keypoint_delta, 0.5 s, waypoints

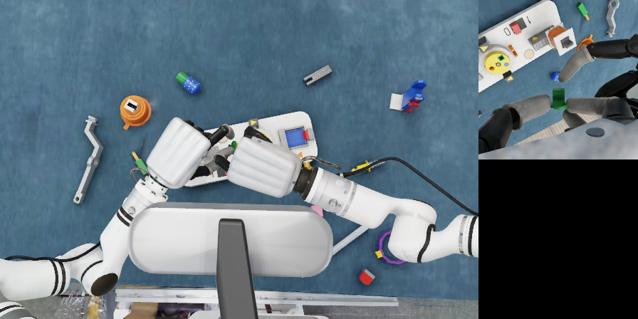R -5 855 143, -42 85 32, -87 -47 11, 14, tips 0 97 120, -16 111 149, -14 79 81, -30 80 71, -46 83 61. L -23 869 157, 82 55 16, 29 -64 71, 32, tips 0 89 126, 20 119 148, 18 80 82, 34 81 71, 54 79 71. Camera 1120, 0 99 15, 100 0 0

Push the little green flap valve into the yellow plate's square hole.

R549497551466496401494511409t500500500l500500500 L500500500502496504499504496t500501499i500499500
